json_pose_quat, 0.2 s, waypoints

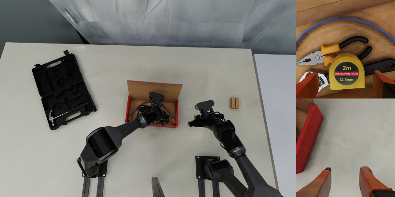R 238 -232 139, 39 10 -91, 26 -97 0, 36. L 262 -5 76, 16 -4 -99, -28 -96 -1, 71. Camera 60 22 971, 31 0 -95, 2 -100 0
{"right": {"position": [0.238, -0.232, 0.139], "rotation": [0.027, -0.970, -0.126, -0.206], "gripper": 0.036}, "left": {"position": [0.262, -0.005, 0.076], "rotation": [0.009, 0.986, -0.142, 0.082], "gripper": 0.071}}

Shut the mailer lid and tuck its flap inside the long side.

{"right": {"position": [0.238, -0.233, 0.138], "rotation": [0.028, -0.970, -0.125, -0.207]}, "left": {"position": [0.248, 0.001, 0.106], "rotation": [0.008, 0.984, -0.133, 0.122], "gripper": 0.072}}
